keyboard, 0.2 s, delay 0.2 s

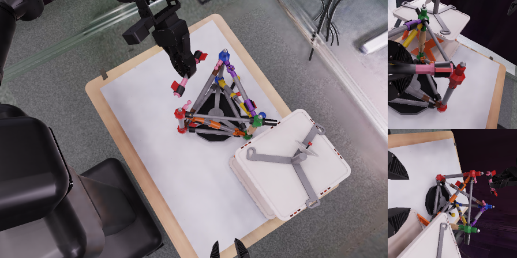R 81 830 -80, -11 45 88, 99 -1 12, 40. L -16 825 374, 37 70 -61, -72 63 29, 14. Camera 1102, 0 97 25, 100 0 0

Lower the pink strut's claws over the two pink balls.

L> d7 f6 s4 e2 l1 x14
